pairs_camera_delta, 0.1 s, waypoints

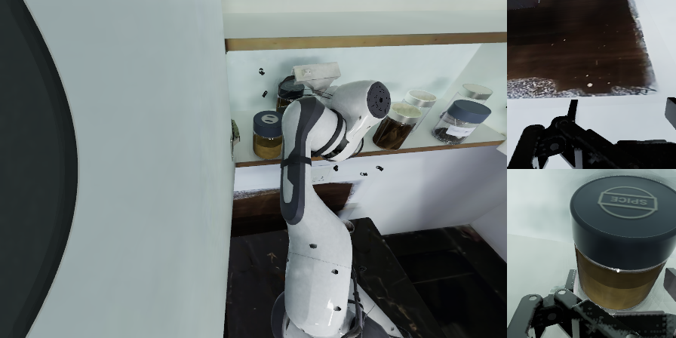R 134 -212 691, -31 -24 92, 94 -25 25, 87. L -354 178 793, -1 27 96, -100 6 -2, 88. Camera 1091, 0 -70 -72

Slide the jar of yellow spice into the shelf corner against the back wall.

R: position x=+8 y=+22 z=-32 rotation rx=+0.0 ry=+0.0 rz=-0.1 grip=+1
